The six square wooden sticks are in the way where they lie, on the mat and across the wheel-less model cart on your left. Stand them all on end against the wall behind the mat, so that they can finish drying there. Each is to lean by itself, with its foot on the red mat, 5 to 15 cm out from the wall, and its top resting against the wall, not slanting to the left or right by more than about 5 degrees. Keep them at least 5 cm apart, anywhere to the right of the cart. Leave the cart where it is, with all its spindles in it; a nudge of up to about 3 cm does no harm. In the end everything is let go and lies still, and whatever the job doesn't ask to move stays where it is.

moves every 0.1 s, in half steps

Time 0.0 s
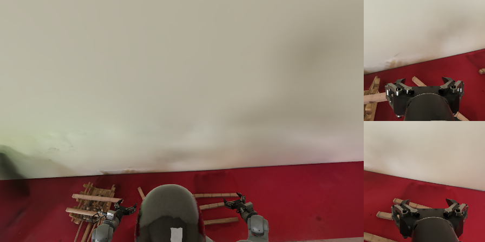C548 R557822372472559575594501534097e556771229 L395820364516560578598501479097e400763216

R496510504494490498460 L504510502500488500460
R494520508488480496460 L506520504500478500460
R494534518484472490468 L524538506500472498469
R490548522482466488487e595492574 L524550510500468500488
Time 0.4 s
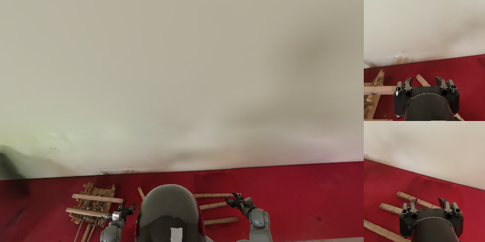C548 R555826374465565567589501545058e564771234 L395824365504560580600503493058e408766216

R487556526482466488500e588490584 L534562509494472498500e544518515
R489562526482468488500 L532562509488474498500e520518524
R486564524484468486500 L530562509482476498500
R488564524484468486500 L534560509478476494500
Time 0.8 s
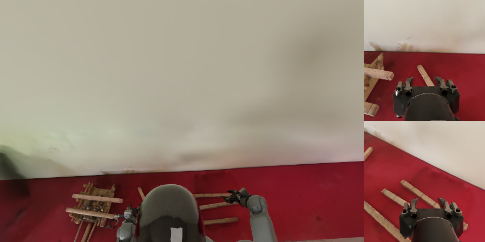C548 R551839380457576548575500567054e579769255 L401838366487568572599502516055e419771222

R486566524484468486500 L528558511478474494500e539528557
R488566524484468484500 L528558513478474494500e533526561
R486566520484466482500 L530560509476476494500
R488564520486466480500 L532556511476474490500
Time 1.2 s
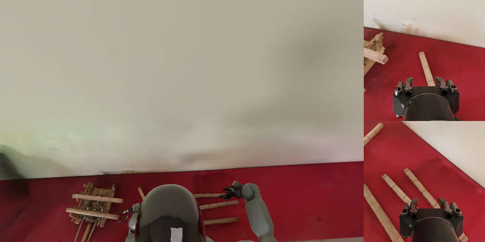C548 R548849385457584532559500581054e583767273 L405849367479578558594501533055e427776233

R488560518486466480500 L526552509476474490500e451516575
R488554514488466482500 L514548508478478494500
R490534508492480490500 L516530506488486496500
R492530502492482490500 L514526502486490494500
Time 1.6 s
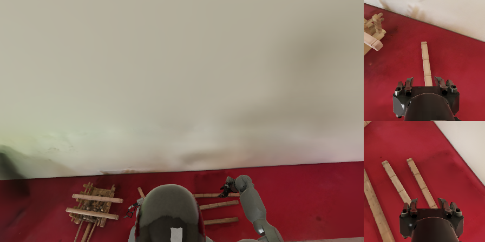C548 R546859389463592516539500592054e581765291 L410859368476588541587501549055e422779247

R492530506492478486500 L514530500482490490500e461502551
R488520510496482490500 L504520510488494494500e467500545
R490520504496480490500 L504520504488498494500
R496522502494478486500 L508520500486500494500
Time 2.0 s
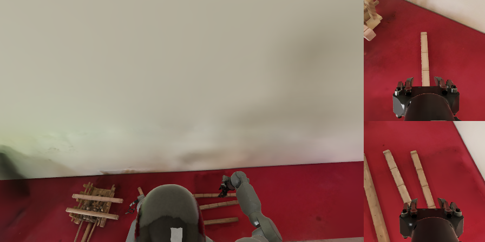C548 R546863391469595509527499596054e578763298 L412863368480593532585500552055e416779255

R490516506496480488500 L502514504488500496500
R490512500496486494500 L502508502492500496500e459492527
R496512498496484490500 L502510500488500494500e453488535
R498510502498478484500 L500512502484502492500
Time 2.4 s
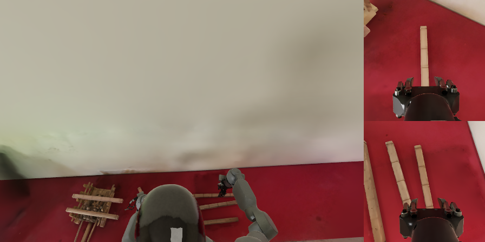C548 R545866392477597503513500599054e575761305 L414866368486596523585500553055e407777263

R490508504498478488500 L500508506486502494500
R492508500498478488500 L498508500484500492500
R498508500498478486500 L502508498480500490500e441470563
R494504498500486492500 L490504504488500496500e459478543
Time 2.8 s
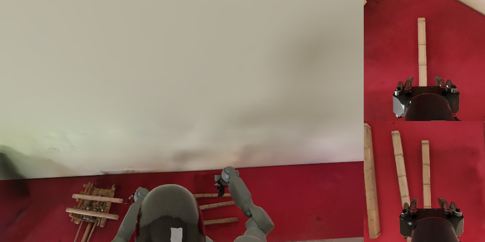C548 R544867393486599500498500600054e572760309 L414867369493599512585500553055e399773273

R494502500 L488502504
L502504496
L504502498
L504502498
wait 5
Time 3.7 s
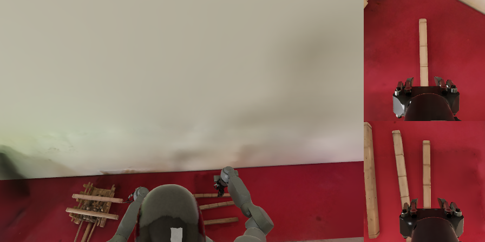C548 R544867393486599500497499600054e571760310 L414867369493599511585501553055e398773275

R500528500 L502528500
R502556500 L502558500
R500556492498502500483 L496556496498500502483e486488524
R498540494498502500483 L494538498498500502483e475484526
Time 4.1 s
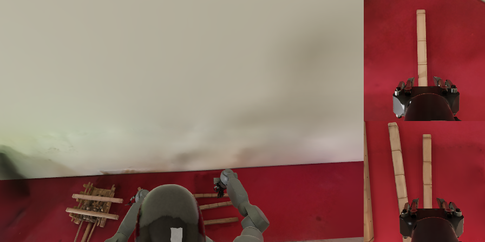C548 R544876392486599500497499600045e567761312 L415876368494599510585500552046e397772277

R498520500498500500460 L488516504500500504460
R498506500498500500468 L492508502500500502468
R500502502500500500480 L496502504502500500480e476486514
R500502502500500500490 L496502504502500500489e470482517
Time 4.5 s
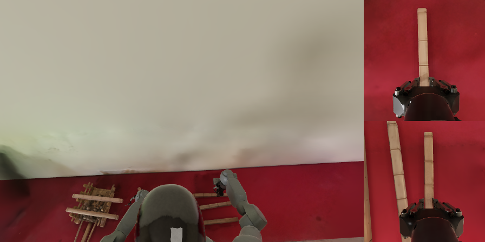C548 R544878392486599500497500600020e566761312 L414878368493599510585501552022e393769280

R500474502500500500490 L496474504502500502489
R500446502500500500490 L496446504502500502489
R500412504502506506490 L498412510506502502490e452478489
R502392506504510510490 L496394512512504504490e440470489
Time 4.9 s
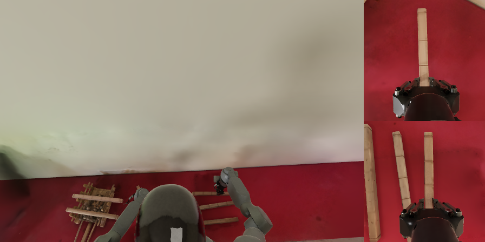C548 R543866391484599499500501600020e572760309 L413866368491599512585501552022e387766278

R506400512504516518490 L492398522522508512490
R504414516504524524490 L497412526530510515490
R508454508502516514490 L504454512518506508490
R508484504502504504490e516492494 L504482504506502502490e486490500
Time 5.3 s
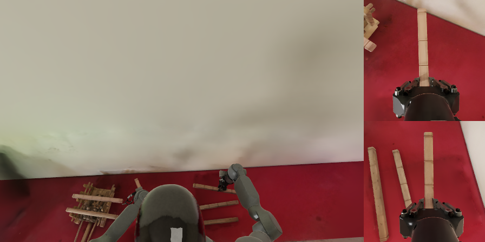C548 R544853393473596503511500599020e579759304 L413853371485596525588501548022e380763274

Re510494500 L498494504e492492506
R504496502 L494494506
R502494504 L498496506
R502496504 L498496506
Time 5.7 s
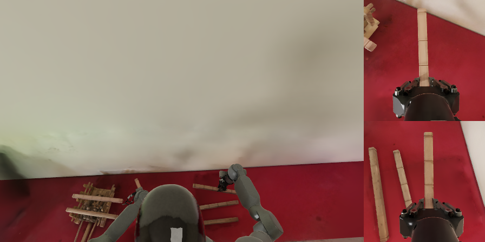C548 R544853393473596503510500599020e580759304 L413853371485596525588501548022e379762275

R502496502 L498496506
L498498504
hold
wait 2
R500486506502508508490 L494488510508504504490
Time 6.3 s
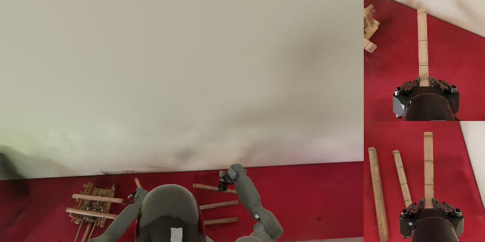C548 R543852393471596504512500599020e580759304 L412852372484595527588501548022e379762275

R498474512502518516490 L490478520516506508490
R504470518506524522490 L488476524520508510490
R502468522507526526490 L487476528522508510490
R505466526508526524490e519500474 L483476532524508510490
